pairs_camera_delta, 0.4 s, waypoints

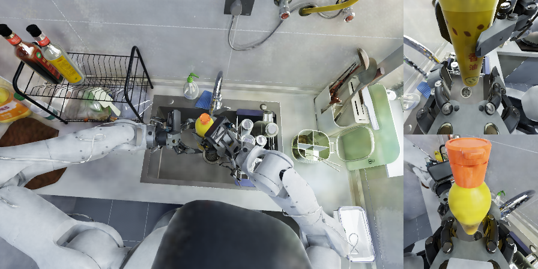R -4 -22 627, -78 -50 39, 61 -75 25, 55. L -5 11 688, 99 0 17, 5 94 -32, 87. Camera 931, 0 -32 -95

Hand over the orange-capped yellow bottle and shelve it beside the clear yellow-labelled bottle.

R: position x=-9 y=+0 z=-1 rotation rx=-0.1 ry=-0.1 rz=+0.2 grip=-40 | L: position x=+4 y=+0 z=+0 rotation rx=-0.1 ry=+0.1 rz=+0.1 grip=+1
